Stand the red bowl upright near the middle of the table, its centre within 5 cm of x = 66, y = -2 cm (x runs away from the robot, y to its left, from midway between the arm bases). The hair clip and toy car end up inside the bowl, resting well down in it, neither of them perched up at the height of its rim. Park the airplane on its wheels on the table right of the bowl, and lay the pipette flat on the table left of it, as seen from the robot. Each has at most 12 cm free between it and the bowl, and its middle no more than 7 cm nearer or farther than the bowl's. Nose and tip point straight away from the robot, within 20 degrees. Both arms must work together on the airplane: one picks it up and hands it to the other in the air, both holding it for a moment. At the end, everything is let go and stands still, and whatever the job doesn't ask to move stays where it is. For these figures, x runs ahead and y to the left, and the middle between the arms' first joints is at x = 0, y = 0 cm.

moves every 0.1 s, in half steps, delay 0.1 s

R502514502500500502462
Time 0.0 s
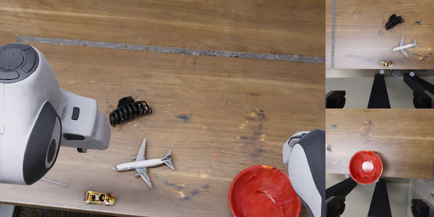C563 R574707323498600499600502492078e564621210 L452706336501600503599499489078e439623219

R503528506500498502462
R507566515502494512478
R510592523501492520500
R513618526502486534510
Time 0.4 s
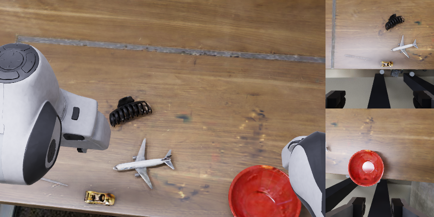C563 R575719325491600499599509495041e567619219 L452706336501600503599499489078e439623219

R511624529501480542500
R511628530500480547500
R514628534498480547500
R512612534498484537500
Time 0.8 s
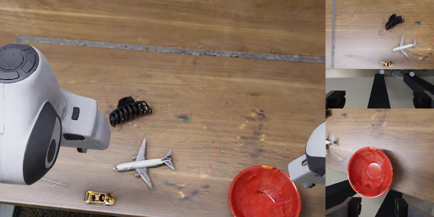C563 R578746329461592494591540509039e573617249 L452706336501600503599499489078e439623219

R511602530499488529500
R507568519500494514500
R506542513501498506500
R501510508
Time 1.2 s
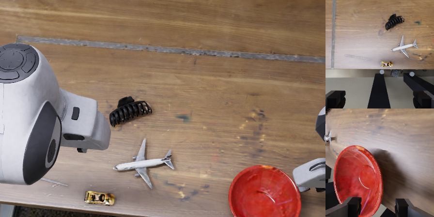C563 R580761333450586491585551514039e571623274 L452706336501600503599499489078e439623219

R500504502
hold
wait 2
R494514499
R487526496
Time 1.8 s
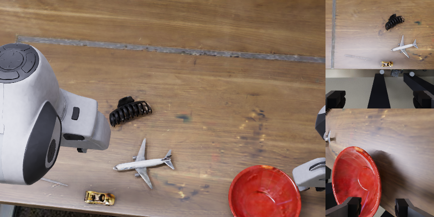C563 R579762334449586491585551514039e571624277 L452706336501600503599499489078e439623219

R474548492
R466560492
R471552495
R482534499
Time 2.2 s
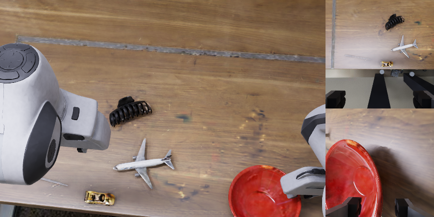C563 R573773331450586491585551514039e569627283 L452706336501600503599499489078e439623219

R493512505502500502491
R496508501500500500491
R500506500500500500481
R500504502500500500483
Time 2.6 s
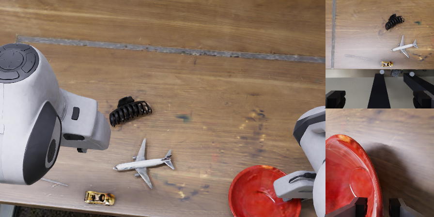C563 R572775332449586491585552514020e568629286 L452706336501600503599499489078e439623219

R500500502500502500486
R500502500500500500496
hold
hold
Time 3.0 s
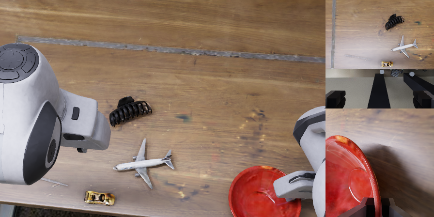C563 R572775332449586491584552514005e568629286 L452706336501600503599499489078e439623219

hold
R500488502
R500476502
R492458524
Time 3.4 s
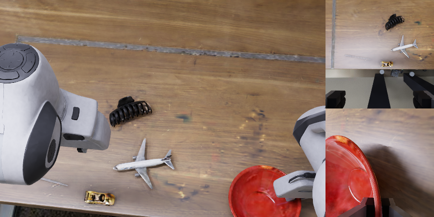C563 R572773333449586492585551514005e568628285 L452706336501600503599499489078e439623219

R483452542
R472466572
R466482585
R459498605
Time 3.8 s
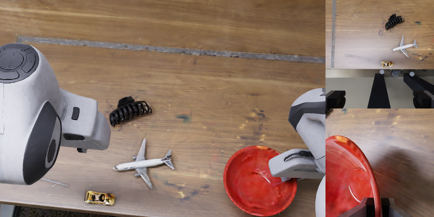C563 R567766346449586492585551514005e566628284 L452706336501600503599499489078e439623219

R458500617
R457500623
R458500621
R458500619
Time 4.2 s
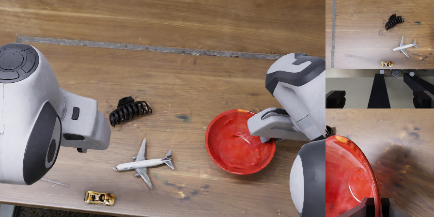C563 R558766370449586492585551514005e563637295 L452706336501600503599499489078e439623219

R458500619
R458498619
R458498621
R462502608
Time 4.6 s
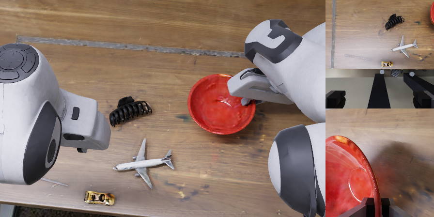C563 R548766395449586492585551514005e560649306 L452706336501600503599499489078e439623219

R468508595
R479522567
R485530551
R494530523
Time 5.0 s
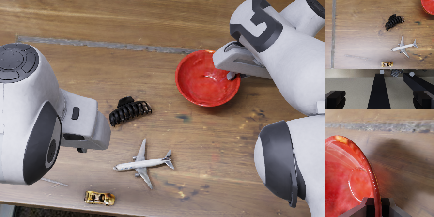C563 R543771410449586492584552514005e559661314 L452706336501600503599499489078e439623219

R497522509
R502510498
R500506500
hold
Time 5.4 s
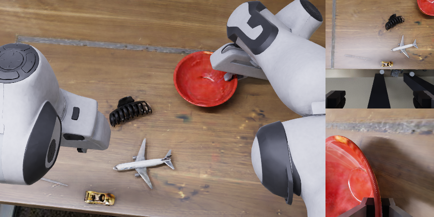C563 R543775411449586491584552514005e559666316 L452706336501600503599499489078e439623219

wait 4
R500502500500500500524
R500502500500500500524
R502502500500500500520
R502496502
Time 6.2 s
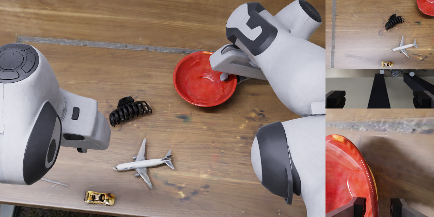C563 R542776411449586491584552514030e559666316 L452706336501600503599499489078e439623219

R502494500
hold
hold
hold
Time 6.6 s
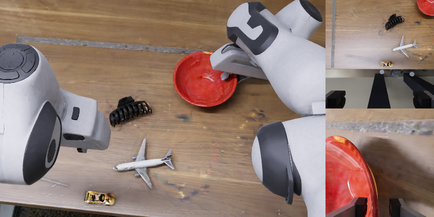C563 R543775412449586491584552514025e559666316 L452706336501600503599499489078e439623219

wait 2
R506490501 L502514500500496500476
R513478502 L504528501500492500476
R530450497 L511560502500474500490
R541432491 L517582503500458500510
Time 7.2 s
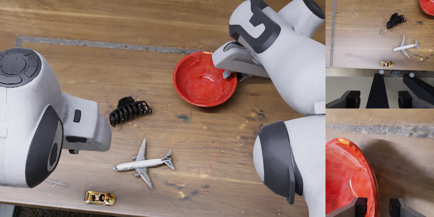C563 R545770412449586491584552515025e560662314 L453711335501600502600499499053e441621222

R545424470503494491517 L519592503500442500500
R542430452505486485517 L517588503500430500500
R532444427515472471508 L515580503498426502500
R530452418524460461500 L515576505498424502500
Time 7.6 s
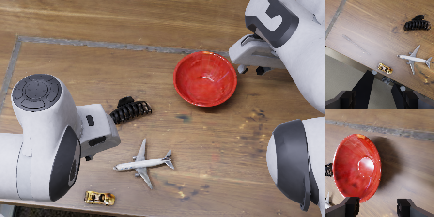C563 R555755403460591491587541528043e561647304 L456730335500600501588499547054e445618234

R527456410531458458500 L515574505500424500500
R527456412534460462500 L515576503500426500500
R533458419530470472500 L516582501500426500500
R529462424523476480500 L519584505500426500500
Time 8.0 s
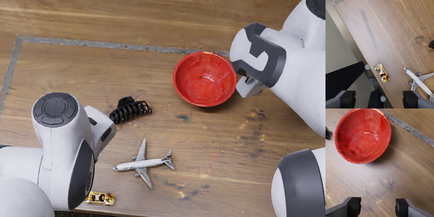C563 R560745385487599505581508558040e558631287 L459746336500600500548500588054e449616252

R520472450514486489500 L517588505500438500500
R511482468507496495500 L517588503500450500500
R505496491 L513564506502472500500
L509542505502488500500
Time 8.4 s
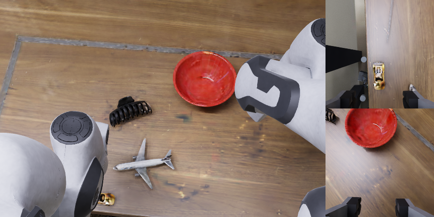C563 R563741378491599511577500564040e561624277 L462763336500600500513500599054e448618272

L503514504
L502504502
hold
hold
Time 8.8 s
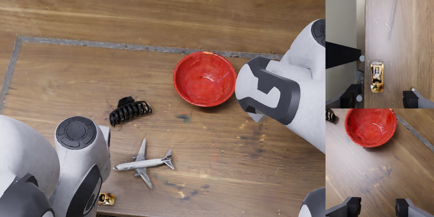C563 R563741378491599511577500563040e561624277 L463765336500600500511500599054e445619278

hold
L500510498
L500520498
L497546496
L497564496500498498500
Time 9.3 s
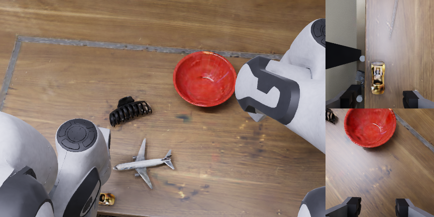C563 R563741378491599511577500563040e560624277 L462768335500600500511500599054e445622284

L498568498
L500560502
L501538504
L502528502
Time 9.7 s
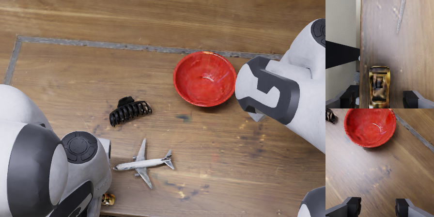C563 R563741378491599511577500563040e560624277 L462781335500600500510500600054e446628297

L498514500500500500494
L498510500500500500494
L500506500500500500489
L500504502500500500489
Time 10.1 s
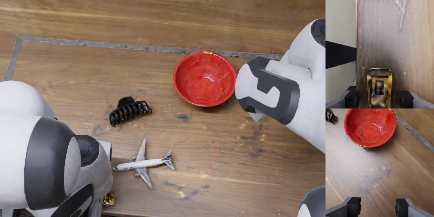C563 R563741378491599511577500563040e560624277 L462783335500600500510500600041e448631300

L502502500500500500489
L500502500500500500489
L500502500500500500489
L500502500500500500489
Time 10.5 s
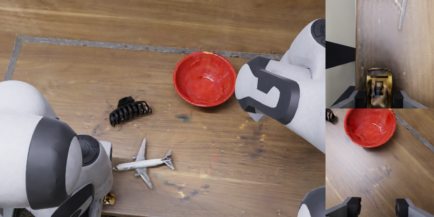C563 R563741378491599511577500563040e560624277 L462783335500600500510500600027e448631301

L500502500500500500494
L500486500500500500494
L500472500500498500494
L505436507500496500504
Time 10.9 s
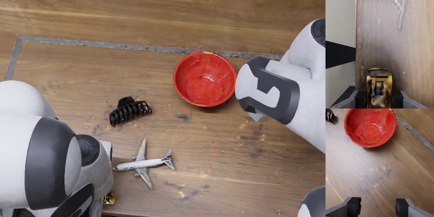C563 R563741378491599511577500563040e560624277 L462781335500600500509500600027e447628296

L510412512500496500500
L528414534500492502500
L547434549498488500500
L578468576498486498500
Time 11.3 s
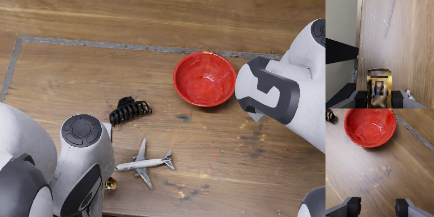C563 R563741378491599511577500563040e560624277 L468765342500600501503499600027e445622286

L582486595498484500500
L585502605498482500500
L588502606498480500500
L589498604498480502500
